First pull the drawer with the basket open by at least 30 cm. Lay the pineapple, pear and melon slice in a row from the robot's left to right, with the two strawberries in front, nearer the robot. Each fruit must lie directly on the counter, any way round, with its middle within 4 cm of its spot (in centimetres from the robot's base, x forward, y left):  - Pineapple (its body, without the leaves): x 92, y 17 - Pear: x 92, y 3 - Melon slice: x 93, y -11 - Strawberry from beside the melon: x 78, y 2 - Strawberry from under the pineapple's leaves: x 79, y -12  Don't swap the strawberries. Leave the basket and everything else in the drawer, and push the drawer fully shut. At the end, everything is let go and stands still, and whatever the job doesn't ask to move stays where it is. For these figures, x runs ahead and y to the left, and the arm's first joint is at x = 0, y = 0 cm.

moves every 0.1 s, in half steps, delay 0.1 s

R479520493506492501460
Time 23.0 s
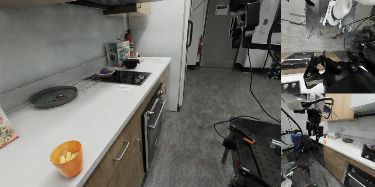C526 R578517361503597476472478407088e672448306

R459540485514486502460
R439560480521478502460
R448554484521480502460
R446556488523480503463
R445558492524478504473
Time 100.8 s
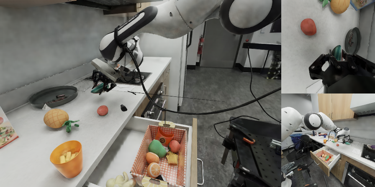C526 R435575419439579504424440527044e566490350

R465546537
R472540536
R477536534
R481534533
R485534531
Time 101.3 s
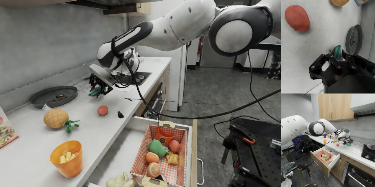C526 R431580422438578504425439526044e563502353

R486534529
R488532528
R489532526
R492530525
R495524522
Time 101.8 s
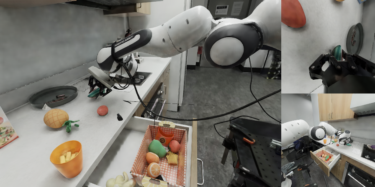C526 R428583424438578504425439526044e562509354

R498520519
R501518518
R504516517
R506516518
R506514516
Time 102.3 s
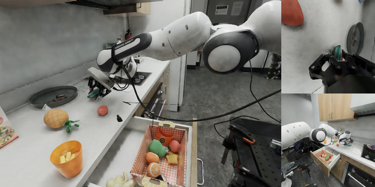C526 R428585425438578504425439526044e562513355

R502508510
hold
R495498496
R496496494
R498498495
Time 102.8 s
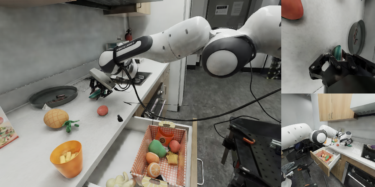C526 R428586427438578504425439527044e563515357

hold
hold
hold
hold
R502500501499500497523
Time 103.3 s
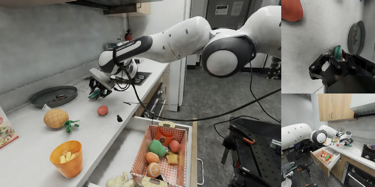C526 R428586426437578504425439527044e563515356

R502500501499500497523
R502500501500500500524
R500498500500500500516
R500502500500500500507
hold
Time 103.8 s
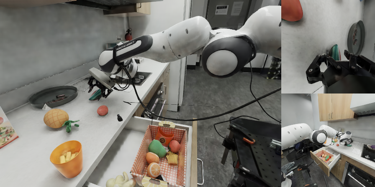C526 R428585427438578503425439527068e563515357

hold
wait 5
R525464498
R526462496
R551422493
R573402472505492498500
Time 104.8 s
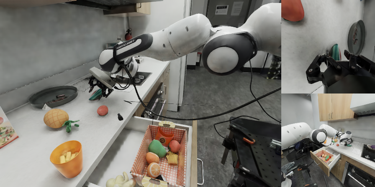C526 R430583427439579504425440528068e564509356

R595394449509484495500
R605416423513474490500
R611448404514470487500
R607480402515470485500
R604494403517470486500
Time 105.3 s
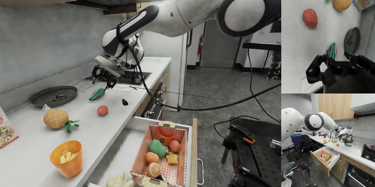C526 R442570420442582501419443514068e568486351

R602496409521468487500
R600492414523468488500
R599486416523466486500
R599482416523466486500
R595480419523466488500
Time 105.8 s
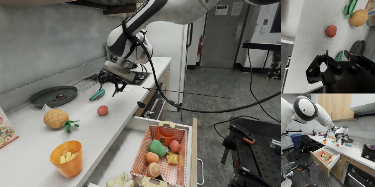C526 R455573406450587498413450493068e574472344

R597482420524466489500
R598482422524466489500
R595482425524466489500
R595482425524466489500
R596482428524466489500
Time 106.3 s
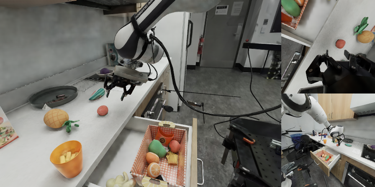C526 R469574391460592498413461469068e582460337

R593482431524466490500
R594486431524466490500
R594488431524464489500
R587490439524466490500
R584496440524464490500
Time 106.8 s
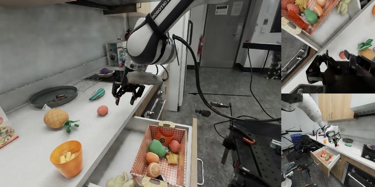C526 R481575379468595501418473450068e588454331

R584504440524462490500
R576504450522466494500
R575514451522464494500
R574522453523462492500
R565520460520464493500
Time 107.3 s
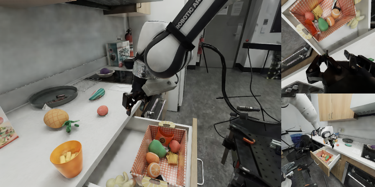C526 R493581370476597507428487432068e593450327

R561528463520464493500
R559534464520464493500
R552532470518466494500
R549544471518466494500
R545552476518466494500
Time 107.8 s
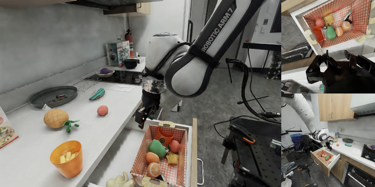C526 R503590363483598513442501418068e592450324

R538556482518466494500
R524542489513476499500
R517536492511478500500
R513530495511480500500
R510528496511480500500
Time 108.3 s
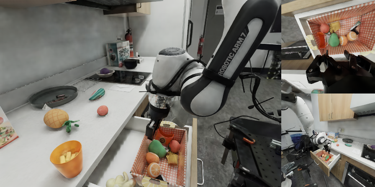C526 R510600360487598518455510411068e589452321

R509524495511482500500
R507520494508484501500
R504516495507486503500
R503512497505488504500
R503510497505488504500
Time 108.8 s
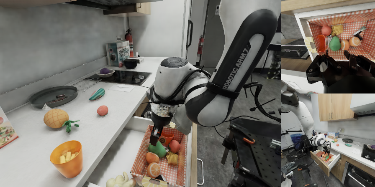C526 R512605359489597521461515409068e585455319

R503508497505488504500
R502506496505488504500
R499502497505490504500
R497498497504492506500
R496494498502492505500
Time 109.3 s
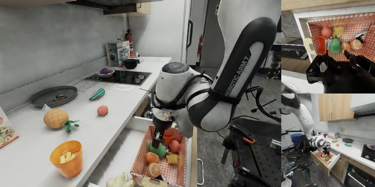C526 R513608359489597522464517408068e583456318

R496492498502494505500
R496490500502494505500
R496490500502494505500
R496492498502494505500
R499494497
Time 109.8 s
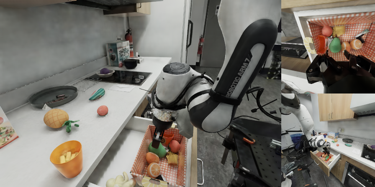C526 R513607359487596523465517408068e583456317

R502496496
R501496498
hold
hold
hold
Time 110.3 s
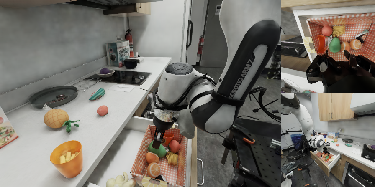C526 R513607359486596523467517407068e583456317

hold
hold
hold
hold
hold
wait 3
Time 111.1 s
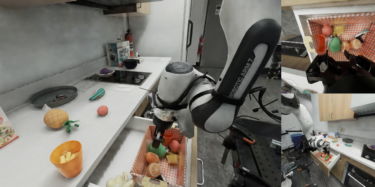C526 R513607359486596523467517407068e583456317

hold
R499520502
R493538506
R490554509
R486568512
R483574514
R480574516
R479562513
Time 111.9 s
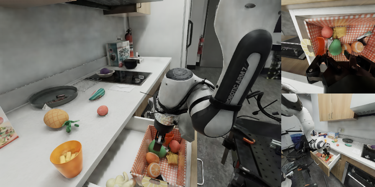C526 R514613359487596523468517407068e579460318

R480556511
R481550509
R481546509
R483546510
R485542511
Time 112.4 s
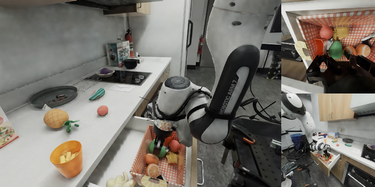C526 R513619360487596523468518407068e575464319

R491536507
R498530506
R499526502
R499524502
R497522501
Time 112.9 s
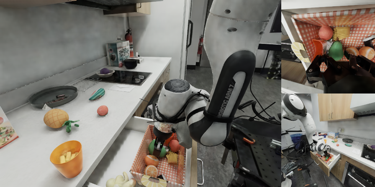C526 R513621361486596523468518407068e573466319

R497522501
R497522501
R497522501
R497520503
R497514503
R494508504
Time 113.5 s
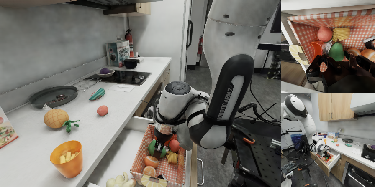C526 R514623360486596523467517407068e572467319

R491502505
R492498503
R495498502
hold
hold
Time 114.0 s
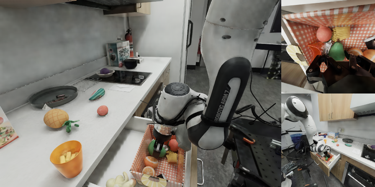C526 R513623361486596523467517407068e571468319

hold
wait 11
R503500499498500499460
R503500499498500499460
R503498499498500499460
R502498501500500500460
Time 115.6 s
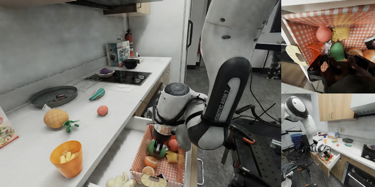C526 R513624361486596523467517407057e571468319

R501498498500500500460
R501498498500500500460
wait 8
R507452490
R514406482
R516364477
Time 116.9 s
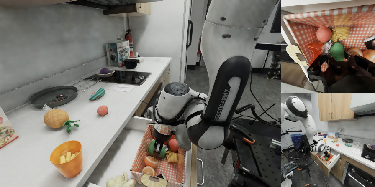C526 R513621360486596523467517407057e575464318

R520336474
R504328480498500504490
R489332491497500507490
R461348514496500514490
R440364533497500516490
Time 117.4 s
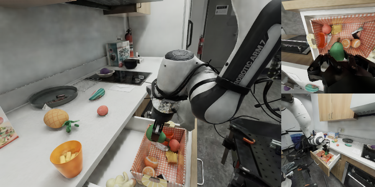C526 R510592358484596523466516407057e592450316

R420380551499498517490
R401390560501498518490
R398414561501500518490
R400434555502500516490
R403452550501500513490
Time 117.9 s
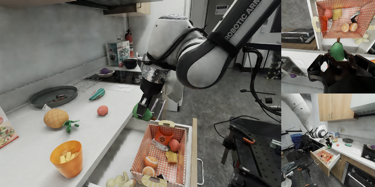C526 R495572366472594521465510407057e600446320

R425472538502500510490
R421484542503500508490
R414492548503500508490
R401492554502500510490
R417498547503502508490
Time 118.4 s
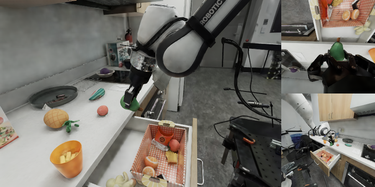C526 R483566371466592519465507407057e596448322

R412502549503502508490
R407504550503500508490
R396504556503500508490
R414508548504500506490
R409512550503502508490
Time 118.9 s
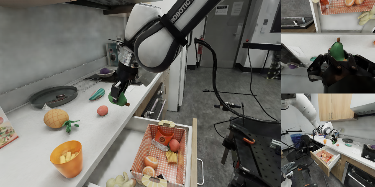C526 R470563378462590520464505407057e589452324

R405514551502502510490
R394514555502500510490
R412516547501500507490
R410518549501500509490
R403518550502500510490
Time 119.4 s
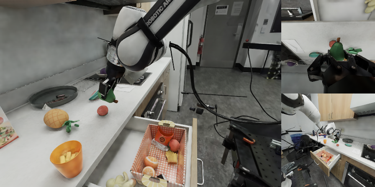C526 R458563385458588520464503407057e580459327

R394516555502500512490
R411516545502500510490
R408522548501500509490
R403528548500500511490
R393530552502500512490
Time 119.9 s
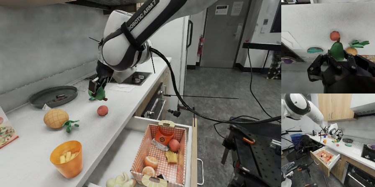C526 R445563391453586520464501407057e573468332

R411530545502500510490
R413544546501500507490e446598540
R412556543501500507490
R420554540501500507490
R426566540
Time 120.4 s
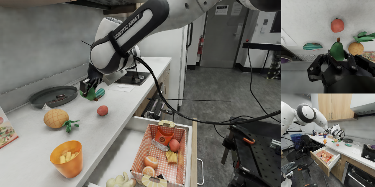C526 R433567397449584519464499407057e566480337

R432570536
R437570532
R450556525
R456550522
R462544518
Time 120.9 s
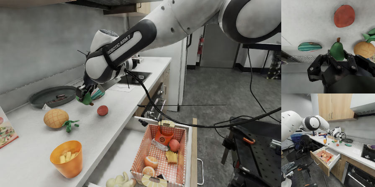C526 R425575401449584519465500407057e561493341

R464542517
R468540515
R470540513
R473540512
R476538511
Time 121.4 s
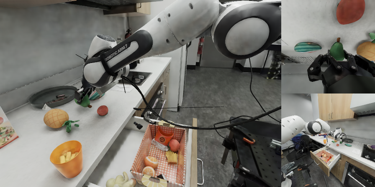C526 R422579403449584519465500406057e559500342

R476538511
R478534510
R483530510
R486526507
R489522506
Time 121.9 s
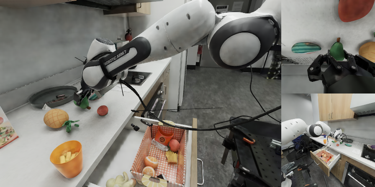C526 R420581404448583519465500406057e558505343

R490522504
R492522503
R494520504
R496514505
R496506505
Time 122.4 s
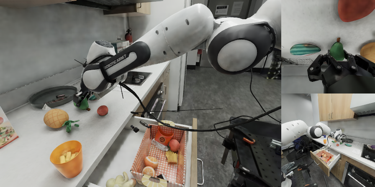C526 R419584404448583520464499407057e558508344

R497500503
hold
hold
hold
hold
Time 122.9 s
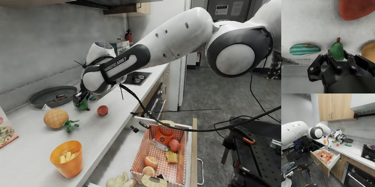C526 R419584404448583520463500407057e558510344

R503500499500500500518
R503500499500500500518
R503500499500500500518
R503500499500500500511
hold
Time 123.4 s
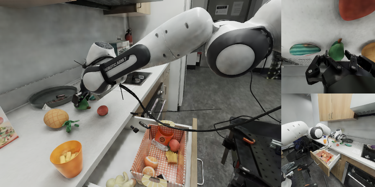C526 R419584404448583520463500407075e558510344

hold
hold
hold
hold
hold
hold
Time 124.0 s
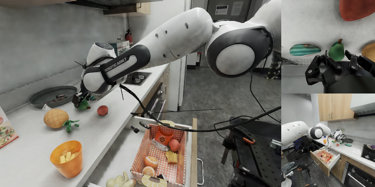C526 R419584405448583520463500407074e558509344

R501496498
R522454490
R543412481
R579394466499500493500
R614392451499502487500
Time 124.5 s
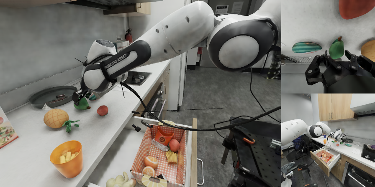C526 R420577404446581522462500407074e560500342

R634428446500502480500
R653478448498504475500
R661526453497506472500
R627532472499506478500
R610518475501508483500
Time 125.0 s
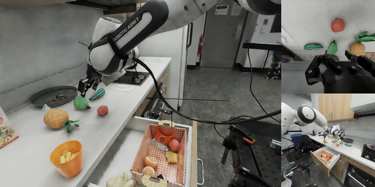C526 R439568395455587521462503408074e568476334

R603504477502508486500
R605496473502510486500
R583490479502508490500
R583488479502508490500
R587490479502508490500
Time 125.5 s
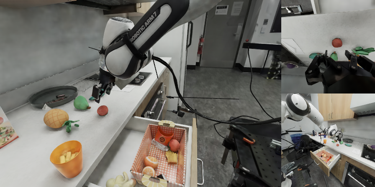C526 R455570389464590523460507409074e574466328

R596492478503510488500
R576490485502508490500
R577488483502508490500
R580488482502508490500
R589488479501510487500
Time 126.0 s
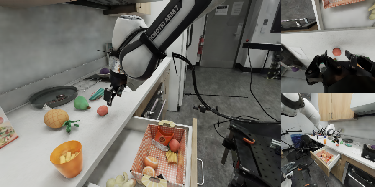C526 R469571384471593525457511410074e581458323

R572486483499508491500
R575486482500508489500
R580486482501508487500
R591486480502510486500
R572484483500510489500
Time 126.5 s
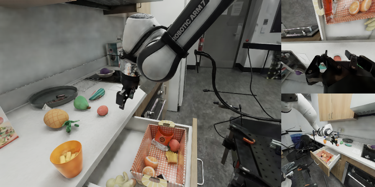C526 R484573379479594527456515411074e588453320

R575486482498510488500
R577490483499510487500
R586494482500512485500
R568492488501510487500
R566498487501510487500
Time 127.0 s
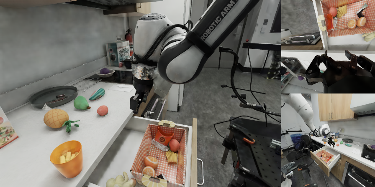C526 R499576373488595527455519413074e595448319

R568506488501512487500
R575514488502512486500
R556506496503510488500
R552514496503512488500
R551522498504512486500
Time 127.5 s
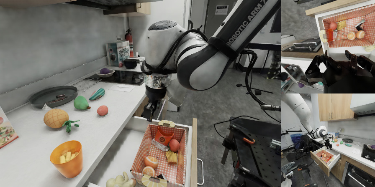C526 R512582367496596527454523414074e599446318

R556534496503512484500
R540524502503512488500
R534532508505512487500
R528544510507512488500
R528556510508512486500
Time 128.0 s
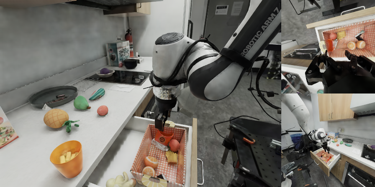C526 R523590363505596526453525416074e598446317

R517550512507510488500
R507548514507510490500
R498542514506510492500
R493540517504510495500
R488534517505510498500
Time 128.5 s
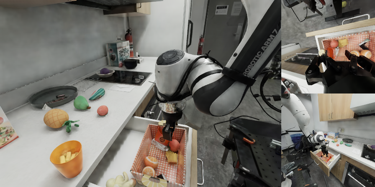C526 R531600360514595528454531417074e593449314

R483530519505510498500
R481524520504510500500
R478520521504510502500e467522501
R475518522504510502500e469522502
R475516522504510502500
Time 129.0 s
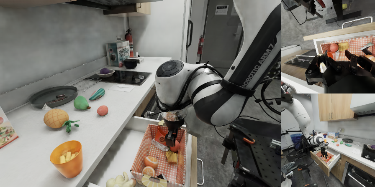C526 R533605359517594528454533418074e589452313

R475516524504508502500
R472512525504508502500
R469508526504508502500
R468504525503508503500
R465502526503508503500
